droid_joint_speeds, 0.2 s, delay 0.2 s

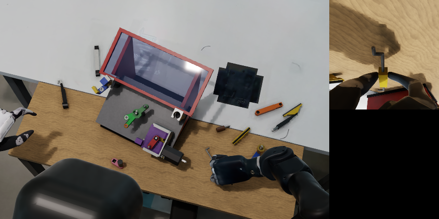R joints -75 -48 112 20 -88 -7 -63, 405 -173 28, 35 39 -85, -74 67 0, 11, tips 1 93 167, 1 130 179, -12 97 120, -32 101 120, -51 103 119. L joints 4 30 46 -43 16 3 -50, 312 323 216, 53 -51 -68, 82 8 57, 39, tips -13 106 157, -14 165 162, 5 116 106, 20 117 104, 41 119 105. Camera -16 -147 1315, 39 13 -91, 31 -95 0

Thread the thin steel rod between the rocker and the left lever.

[-0.03, -0.14, -0.07, -0.31, -0.02, 0.10, 0.25, 1.00, 0.000, 0.000, 0.000, 0.000, 0.000, 0.000, 0.000, 0.000, 0.000, 0.000, 0.000, 0.000, 0.000, 0.000, 0.000, -0.01, -0.14, -0.05, 0.02, 0.07, -0.40, 0.17, 0.67, 0.000, 0.000, 0.000, 0.001, -0.009, 0.000, 0.000, 0.000, 0.000, 0.000, 0.000, 0.000, 0.000, 0.000, 0.000]
